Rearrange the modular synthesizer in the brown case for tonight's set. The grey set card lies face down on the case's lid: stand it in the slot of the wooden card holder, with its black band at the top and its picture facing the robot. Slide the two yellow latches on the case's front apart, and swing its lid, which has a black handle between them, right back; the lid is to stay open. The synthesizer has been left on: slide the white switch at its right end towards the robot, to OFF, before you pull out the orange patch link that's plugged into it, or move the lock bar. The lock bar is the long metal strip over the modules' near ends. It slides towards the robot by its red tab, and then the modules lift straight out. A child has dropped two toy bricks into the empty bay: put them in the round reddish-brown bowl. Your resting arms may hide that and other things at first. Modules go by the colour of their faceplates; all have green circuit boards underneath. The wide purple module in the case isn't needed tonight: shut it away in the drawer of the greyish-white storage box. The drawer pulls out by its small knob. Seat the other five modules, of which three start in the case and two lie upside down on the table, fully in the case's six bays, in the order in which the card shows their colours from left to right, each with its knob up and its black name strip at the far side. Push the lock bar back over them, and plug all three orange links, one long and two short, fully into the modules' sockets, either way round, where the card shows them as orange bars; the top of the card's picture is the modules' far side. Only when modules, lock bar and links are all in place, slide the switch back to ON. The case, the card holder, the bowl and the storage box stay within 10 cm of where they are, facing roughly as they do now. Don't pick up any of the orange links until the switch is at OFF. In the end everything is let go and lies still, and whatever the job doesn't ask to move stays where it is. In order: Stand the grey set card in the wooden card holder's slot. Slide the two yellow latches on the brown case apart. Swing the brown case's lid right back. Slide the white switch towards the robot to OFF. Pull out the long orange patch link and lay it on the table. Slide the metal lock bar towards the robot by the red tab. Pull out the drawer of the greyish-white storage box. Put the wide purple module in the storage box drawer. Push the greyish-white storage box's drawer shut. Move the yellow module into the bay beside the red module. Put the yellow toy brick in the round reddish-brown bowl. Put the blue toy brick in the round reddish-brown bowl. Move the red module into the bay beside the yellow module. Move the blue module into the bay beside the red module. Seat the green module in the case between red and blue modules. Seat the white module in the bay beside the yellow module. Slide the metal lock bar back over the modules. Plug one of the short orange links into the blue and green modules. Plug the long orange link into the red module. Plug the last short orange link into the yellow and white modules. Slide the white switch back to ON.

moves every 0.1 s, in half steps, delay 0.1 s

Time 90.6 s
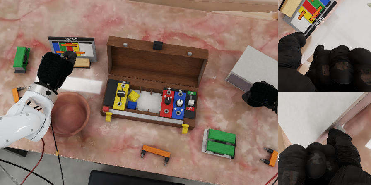C568 R601730339515597521581500441000e605641240 L436695353511584554516445582033e368634258

hold
hold
R487488484 L547518487484500504500
R475474465 L593534472467498507500
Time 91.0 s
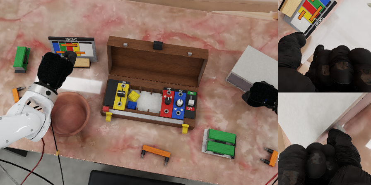C568 R600729338516597521581500441000e606640239 L437696353509585552516447583033e369635259

R472446460 L624534463462500504500
R477424465 L624530465464500503500
R471422482514524514514 L625532467464500503500
R464434491526550526510 L625532469464500503500
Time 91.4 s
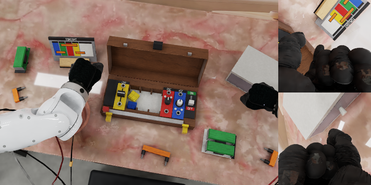C568 R594714334513596525575508434002e611632228 L461706344503597523516477596033e382648270

R457456480525558531515 L621534470464498505495e601562554
R451458483523558533510 L621534468464498505495e612558548
R445456486525556533514 L572518483480500501500
R444454490527556532511 L526500500
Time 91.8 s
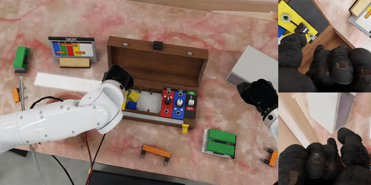C568 R587705334506592539539534414019e613628220 L481712338500600501516499599031e398657279

R440454491525556533515 L499498506
R437452495527556534511
R451472497515530522505
R469496496503504510500
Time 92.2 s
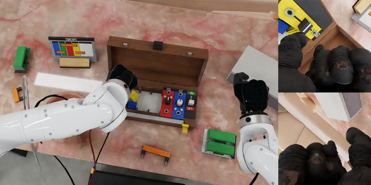C568 R579695333506584554494554416035e612633220 L482712339500600500516500599031e400658280

hold
hold
hold
hold
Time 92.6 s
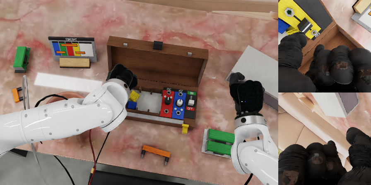C568 R577695333505584554492554416035e611635220 L482712339500600500516500599031e400658279

L502522500
L502540500
L497544494
L497536492
L499530494
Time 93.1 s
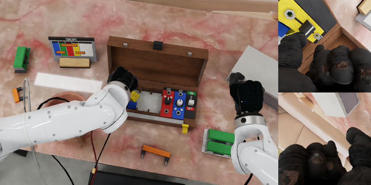C568 R577695333505584554492555417035e611635220 L482718339500600501516499599031e401660278

L499528494
L499524496
L499520496
L499518496
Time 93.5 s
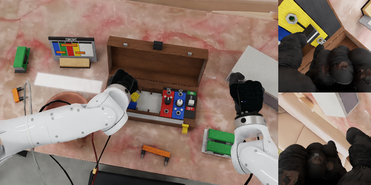C568 R577695333505584554492555417035e611635220 L483722339500600501516499599031e402661278

L499516496
L499516496498500500490
L499516496500500500490
L499512494500500500485
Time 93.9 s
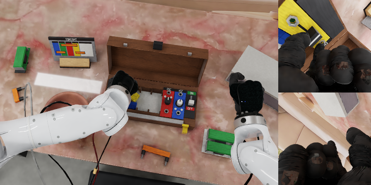C568 R577695333505584554492555417035e611635220 L483725339500600501516499599020e402661277

L497506496500500500488
L496502501
L496502501
L496502501
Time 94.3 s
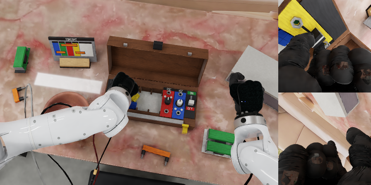C568 R577695333505584554492555417035e611635220 L483725339501600500516499599014e402661277

L496502501
L496502501
L496502501
L496502501
L496502501
L496502501
L496502501
L496502501
L496466501
L496432501
L503418504
L510424502
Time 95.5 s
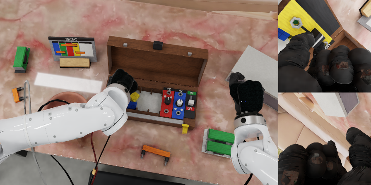C568 R577695333505584554492555417035e611635220 L482716338500600500516500599013e402660279

L538454494500500500504
L563478491
L565492488
L563496489
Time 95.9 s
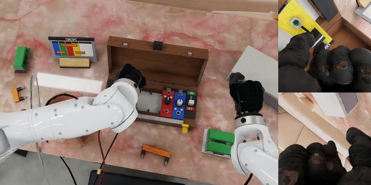C568 R577695333505584554492555417035e611635220 L490709337500600500515500599013e407659282

L567500488
L571500486502502500500
L563502487
L555504488
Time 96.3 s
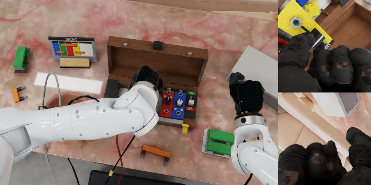C568 R577695333505584554492555417035e611635220 L504709335500600501516499599013e418661285

L547504491
L537504492e534510495
L527502494e525510494
L513512494
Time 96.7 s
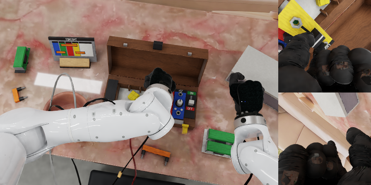C568 R577695333505584554492555417035e611635220 L512709334500600502516498599013e427663285

L506518497
L502518498
L503516495
L503516495
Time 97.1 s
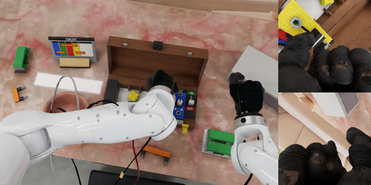C568 R577695333505584554492555417035e611635220 L514712334500600501516499599013e429664284

L503518495
L501514496
L501508496
L502504498
